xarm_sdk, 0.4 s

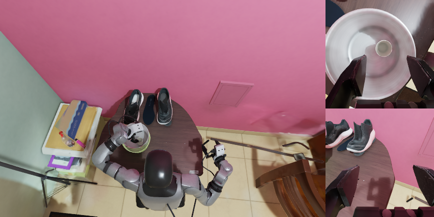R 236 -284 189, 89 35 -28, 36 -93 -4, 80. L 266 152 187, 11 -39 -92, -93 -37 4, 59. Camera -105 9 1205, 49 -1 -87, 2 -100 2
right.set_servo_cartesian([235.6, -283.8, 189.5, -170.9, -73.6, 12.2])
right.set_gripper_position(850)
left.set_servo_cartesian([265.9, 152.0, 186.5, 177.4, -23.7, -67.1])
left.set_gripper_position(630)

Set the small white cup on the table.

right.set_servo_cartesian([235.6, -283.8, 189.6, -170.9, -73.7, 12.2])
left.set_servo_cartesian([268.4, 146.3, 186.7, 178.6, -23.4, -68.7])
left.set_gripper_position(628)
